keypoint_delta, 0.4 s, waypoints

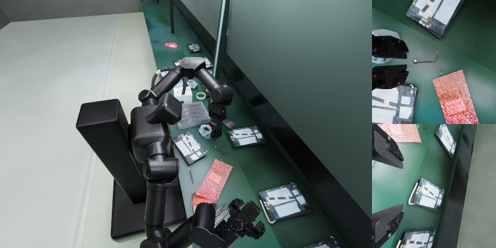R 299 835 210, 66 60 46, 59 -2 -81, 82. L 200 908 683, 10 99 -8, -76 2 -65, 14. Camera 1019, 0 75 66, 100 1 0

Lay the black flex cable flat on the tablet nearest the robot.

L510558487499500505492501499
